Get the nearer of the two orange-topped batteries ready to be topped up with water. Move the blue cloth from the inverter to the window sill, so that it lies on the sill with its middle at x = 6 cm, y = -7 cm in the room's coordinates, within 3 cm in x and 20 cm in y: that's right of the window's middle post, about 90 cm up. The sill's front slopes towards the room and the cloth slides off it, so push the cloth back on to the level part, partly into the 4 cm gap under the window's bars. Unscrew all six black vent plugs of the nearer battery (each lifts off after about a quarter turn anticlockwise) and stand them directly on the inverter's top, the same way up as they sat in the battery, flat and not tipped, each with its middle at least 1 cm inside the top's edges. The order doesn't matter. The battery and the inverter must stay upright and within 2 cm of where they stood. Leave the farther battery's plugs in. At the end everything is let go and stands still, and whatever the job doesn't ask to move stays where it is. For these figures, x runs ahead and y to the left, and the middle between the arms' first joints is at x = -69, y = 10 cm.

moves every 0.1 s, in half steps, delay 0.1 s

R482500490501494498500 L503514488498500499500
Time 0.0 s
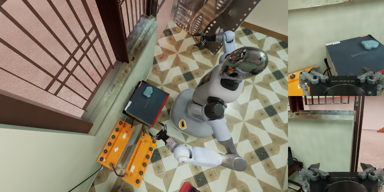C573 R622773473404526509509500600103e718790389 L521773275447558562577501564104e649743213

R465500481502490496500 L507526479497500497500
R434500461503480493500e535466545 L513554455494498493493e517450496
R410500446504472491500e543452573 L517574440491498492494e518440494
R396508434504464486500 L525598426488496486490
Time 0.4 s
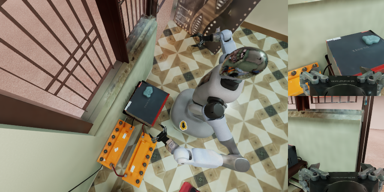C573 R610773467405530497497498600103e721786398 L523782268449562560577502564098e651739213

R390506431504464486500 L525602426490498487493
R387500434505466487500e492456627 L524606430490498487491
R386500432505464489500e482444638 L520608432488496486494
R391506430504464486500 L520610443488498488492
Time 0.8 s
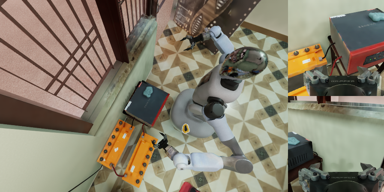C573 R586773453411539475471496596103e719777422 L527803254454571554576501565088e651734212

R393508435504466486500 L520612448488498488494
R395506431503466488500 L520614454488498486492
R398510428503468488500e424400633 L518616458488498486494
R403514422505470489500e417394619 L516618463488498488493
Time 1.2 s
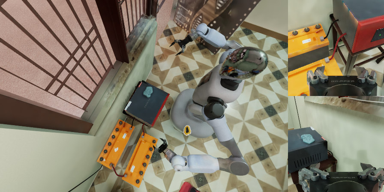C573 R564774438424546455448498585103e705766447 L531826244459579546576501565079e646734210

R410522420507472490500 L516620468489498489495
R413520413506472492500 L513610475489500489494
R416514407503474493500 L513602475489500489500
R419514398502476496500e371536512 L507574483494500493500
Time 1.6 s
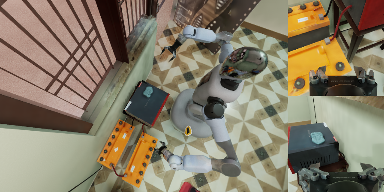C573 R547779420438553443432499573103e683760461 L533848238465585539575501566072e638737208

R426520399502478496500e379526503 L507550488496498494500
R435528396502480494500 L502524494
R442528391502482496500 L498508499
R450532387501484498500 L498502499
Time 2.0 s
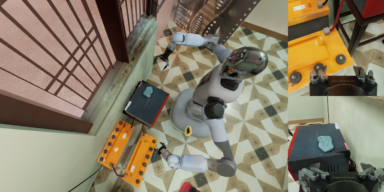C573 R533784398448556435422500563103e659767460 L534855237467587538575500566072e635739208

R453534386501484498500
R455538387501486498500e416514473
R456536388503486499500e417510469
R462536395503486499500
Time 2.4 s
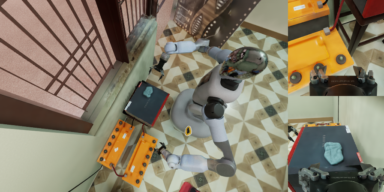C573 R524792374455557431416500554103e641772453 L534855237467587537575500566072e634739208

R461532398501488498500
R471526431501492498500
R480516455500494500500
R487508484e482488501
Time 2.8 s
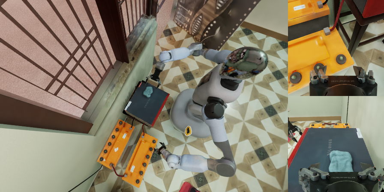C573 R518796358460557428412500548103e630774447 L534855237467587537575500566072e634739208

R496504494e492486508
R498502506
R498502504
hold
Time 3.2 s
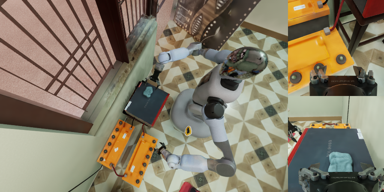C573 R517797357461557428412500548103e628773447 L534855237467587537575500566072e634740208

hold
R496506498 L498506504500500500495
R492512492 L495512507500500500495
R495508491500502500500 L497508507
R494508489e493488506 L497508507
R495512487e491484507 L494512508
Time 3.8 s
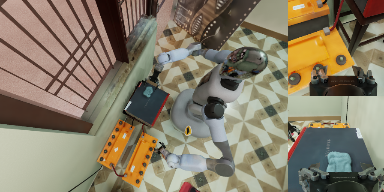C573 R516798356460556428413500549103e627773447 L533857238467587537575500566067e633741208

R495510496 L497508507
R495510496501502498500 L497508507500500500494
R491510490 L496512509500500500494
R496508490e491486507 L497508507
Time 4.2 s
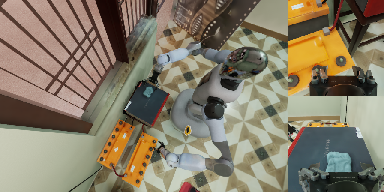C573 R514800355459557429413500549103e626771447 L532859239467587537575500566062e632742208

R496510490e492482509 L496508505
R492512494502502501500 L495512507
R496510494 L497510507
R498510488500500500495 L497510507500500500494
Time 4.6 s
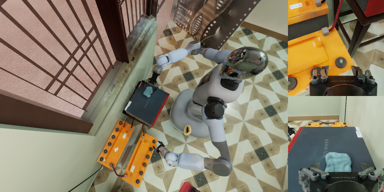C573 R513802353459557429414500550103e624769448 L532861241467587537575500566061e630743208

R495512487500500500495e490484504 L494512508500500500494
R497510488e489478511 L497508507500500500495
R495512496 L498508506500500500495
R493514497 L496512509
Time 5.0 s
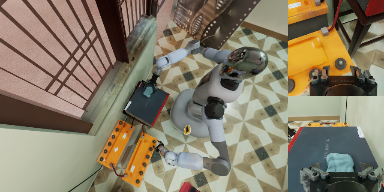C573 R512804351459557429414500550099e623768448 L531863242467587537575500566054e629744208

R496510494 L497508507
R498510490500502500494 L497508507
R496514490500502500494e491484505 L495512507
R500510489500500500494e490478509 L495510507
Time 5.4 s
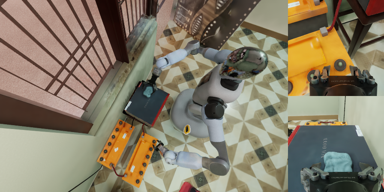C573 R511806349458557429414501551095e622768448 L530865243467587537575500566052e628746208

R497512497502500501493 L495510507500500500494
R495514496500500500494 L496512509500500500494
R498512495500500500488 L498508506502500501488
R500506496500500500488e495492502 L499502502502500501488
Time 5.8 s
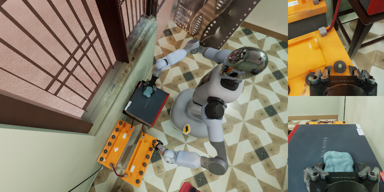C573 R510808349458557430414500551086e621766448 L529867245467587537575500566044e626747208

R502504496501500498488e495492502 L500500500500500500488
R502504501501498498488 L501500503500500500494
R501504503501500498488
R498506504502500501488
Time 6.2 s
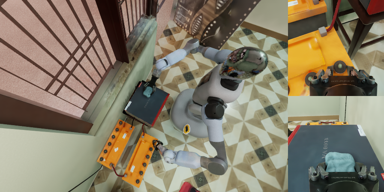C573 R510808349458557429414500551072e620765448 L529867244467587537575500566036e626747209

R502506501502500501488
R503506499501500498494
R503506499501500498494
R504506500501500498494
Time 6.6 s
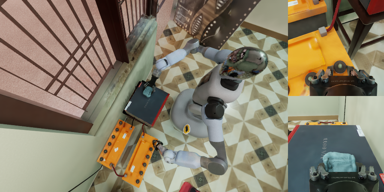C573 R510807349457557429414499551071e620765448 L529867244467587537575500566036e627748209

R504506500501500498504
R504506500
R504506500
R504506500 L501498503500494500500
R503506499 L501498503500486500500
R503506499 L503498503502478501500
R504506500e494482508 L502498505502472501500
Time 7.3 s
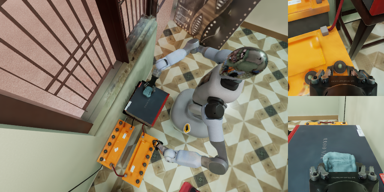C573 R510807349457557429414499551071e620764449 L529867244464587534569500573036e630749210

R504506500e493476510 L502498505500466500500
R504506502 L499498506502462501500
R504498502 L499498506502462501500
R504490502 L499498506502462501500
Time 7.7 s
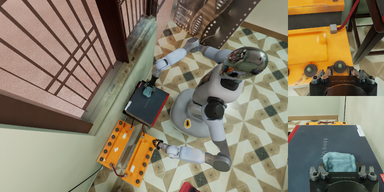C573 R510807348458557430414500551071e619762450 L529867244456587523547500588036e639756214

R502482501 L499496506502462501500e533528525
R499476502e492466514 L499496506502460501500e524524521
R498478499e491464516 L501498507500478500500
R497478501 L499498506502478501500
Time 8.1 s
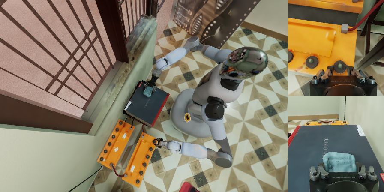C573 R511806349458558430414501552071e619760451 L529867244452587512525500597036e645761219

R500476496 L500498504502466501500e515526522
R499470497 L498496506502462501500e513530525
R496466498e493466512 L499498506500464500500
R496474498e491464511 L498498506501478503500
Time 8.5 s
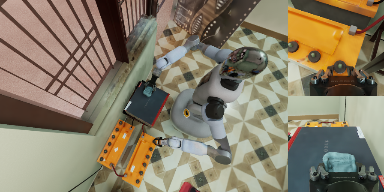C573 R511802349459558430414501551071e618756452 L529867244451587498498501600036e647768224

R496478498 L497498507501478503500e498514510
R499478497 L498498504502466501500e492522514
R498470499 L498498506500462500500
R498468499e493464510 L496498505502462501500
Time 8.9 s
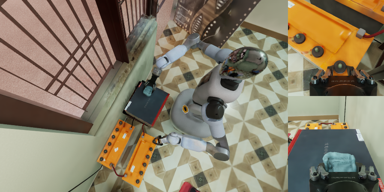C573 R511800349458558430414500551071e617752453 L529867244452587487476501597036e648774229

R498476499e493462510 L495498507502478501500e487514505
R498486499 L496496505501476503500e479506493
R499492497 L498498504500468500500
R499490497 L499498502502462501500
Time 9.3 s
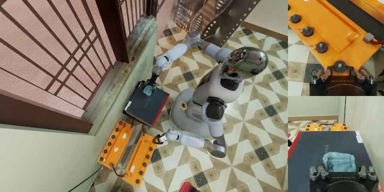C573 R511798349458558430414500551071e616748454 L529867244456587477456501590036e646780234

R498490499e493470506 L498498499501460503500e480538533
R499490497e492464508 L497492501501476503500e480510502
R497494501 L497488501
L500486500
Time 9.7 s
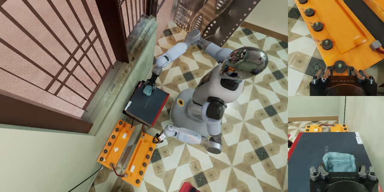C573 R511797349458558430414500551071e616745455 L529866244460587470441500580036e643786238

L500486500
L498488499e492484479
Re494470504 L498488499e489482476
Re494470504 L500488500
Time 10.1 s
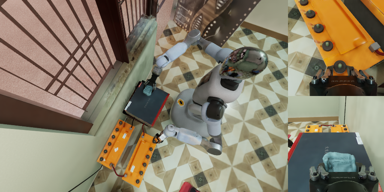C573 R511796348458557429414501551071e615744455 L528863243460586470440500580036e643784236

R498502504 L503494503
L501496503
hold
hold
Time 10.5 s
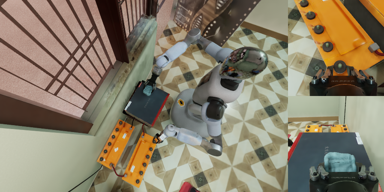C573 R511797349458557430414500551071e615742455 L529863244460587470441500580036e642783234

hold
hold
hold
hold
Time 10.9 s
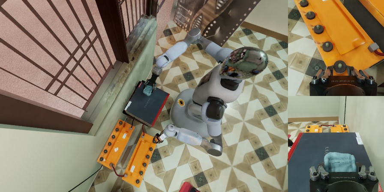C573 R511796349458557430414500551071e615741456 L529863244460587470441500580036e643783234

hold
R500482500 L498482504500502500494
R500462500 L497464507500504500494
R502426510500506500500 L489428515500510500494
R504400517499512502500 L489402521500512500504e479464456
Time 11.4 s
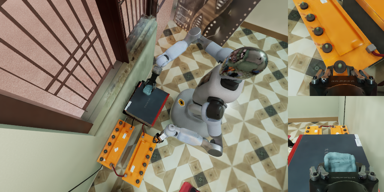C573 R510790350457558431415501553071e617738458 L529856245460587472443500582036e641780232

R508394547498530504500 L483380525498514504500e470450444
R517402572498548504500e573474544 L485376526497516503500
R529418586500558504500e580482543 L484374528499516502500
R533426586501560507500 L482372527501514503500e452440445
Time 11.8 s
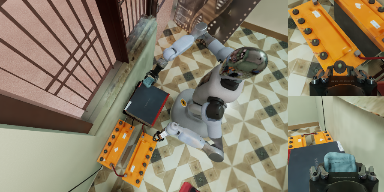C573 R511770366434556450439500579071e627734464 L527832251458588476451500587036e635772222

R535432587499560506500 L480370526498514504500e441424436
R534434588498560504500 L483370523495516502500
R527430590498562506500e508462508 L478382541498516504500
R524428591499564506500e488450502 L469388552498518506500
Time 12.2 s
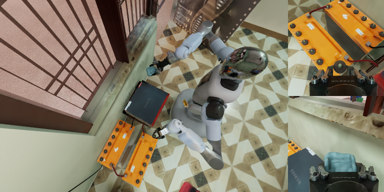C573 R516757388417554486484501599071e634732467 L524807258455587481460499592035e621756213

R519430597502560505500 L463422578497520503500e375372462
R512432594502554505500 L455452596497518503500e353390487
R496432601501546507500 L456484609497518501500
R485436602501538507500 L453502610498516499500
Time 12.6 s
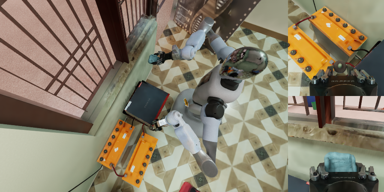C573 R518744410417551522525499597071e632723467 L516796277451586487472499596035e594733209

R471442609501532507500e510452502 L453510610498516499500
R461446607501526507500e516450504 L449508609497514501500
R446466601502518505500 L452510608498514499500
R430484583501512503500 L452510608498514499500
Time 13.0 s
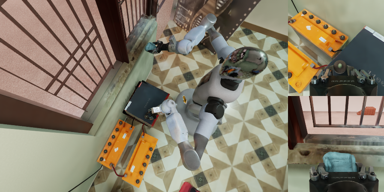C573 R512734428420547536541500591071e632717467 L508797299451587492482499598035e568717220

R442500556500506500500 L450508607497514501500
R457506529 L447506610497514501500
R477508512e495480496 L457522586500510500500
R493506501e501472498 L464536563499506502500
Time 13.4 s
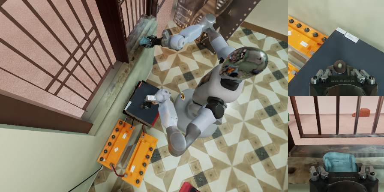C573 R502734439421547539545500589071e630716466 L498800324450587497493499600035e548705240

L484540528
L492532508
L497518497
Re501490498 L497508497
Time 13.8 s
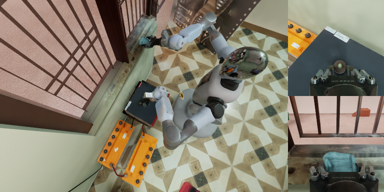C573 R501734439421547540545500589071e630713466 L496806327450587497494500600035e543706248

Re501490498 Le502508494
hold
hold
L497498497
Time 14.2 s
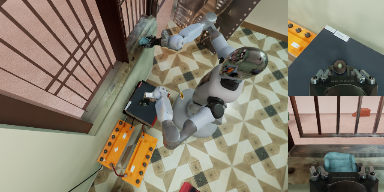C573 R501734439421547540545500589071e630712466 L496807328450587497494500600035e542706247

hold
hold
hold
hold
R481502509 L500500500500500500514
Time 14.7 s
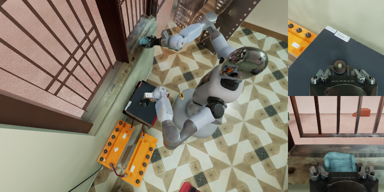C573 R501734439421547540545500589071e630712465 L496806327450587497494500600035e543706247

R462502518 L500500500500500500513
R446504529 L500482500500500500510
R440508533 L500464500
R441508536 L506450476502506501500
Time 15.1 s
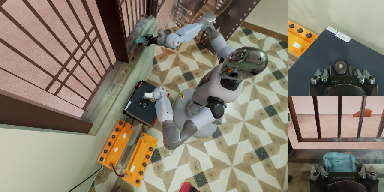C573 R492734443420546539544500590071e626712464 L496803327450587496494501600048e546707243

R445506533 L513446449502510501500
R448504530 L524468413502512501500
R451504529 L532490394502516501500
R458506528 L541506383502516496500
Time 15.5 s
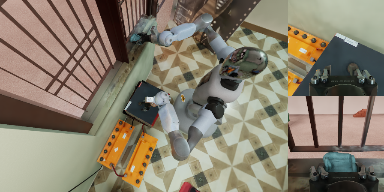C573 R481734448420546539544500590071e621712461 L499797310449586501504501600048e563714226

R462506523 L538504386501516498500
R478504515501502498514 L535502387503516499500
R493504506501502498509 L534502389504516500500
R500504500501500498522 L530510389504516502500
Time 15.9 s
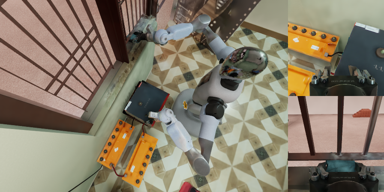C573 R476734452421546540545500589079e618711459 L506797286451587508517501598048e594728208

R498504499501500498516e501484498 L533526386500516500500
R515500489500500500512e511482505 L540556376496522498500e618364489
R533492484 L545580358493522495500e607396500
R560488467 L547600370494520493500e572432505
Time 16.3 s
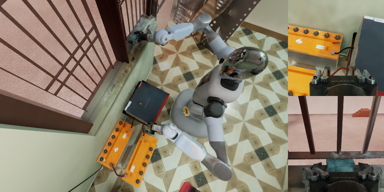C573 R478734451421547540545500589095e619710460 L509803270450585516528499596048e616721204

R577482457 L540608391496514494500
R589464444 L536608411498512495500
R595458440 L533604416500514496500
R592452442 L532602414499514497500e501520498
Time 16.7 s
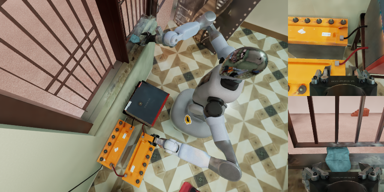C573 R497729442422547541546500589095e628707464 L516825248454586522542500591048e623713205

R589452444 L531604413499514497500e497538497
R565462460 L525600421501514498500
R542474472 L525600417499514497500
R521492487 L522598429499514497500e458534497
